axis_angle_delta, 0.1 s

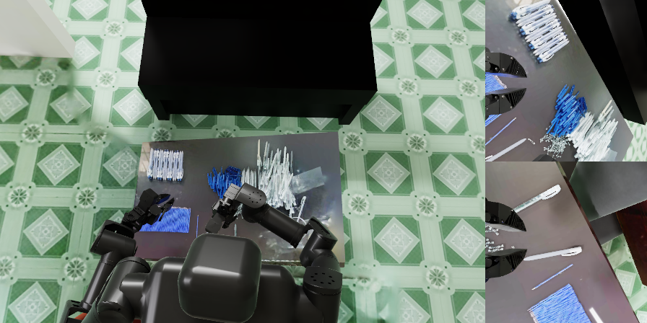R 250 53 78, -27 16 -95, 44 90 2, 26. L 315 262 152, 55 -39 -74, -57 -82 0, 16. Camera 80 -37 1467, 30 1 -95, 8 -100 1

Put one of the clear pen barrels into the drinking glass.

right position: -0.4 1.3 -1.0; rotation: -0.25 -0.19 0.95 2.0; gripper: 2.6
left position: 0.0 1.3 -0.2; rotation: -0.02 0.22 0.98 2.5; gripper: 1.6
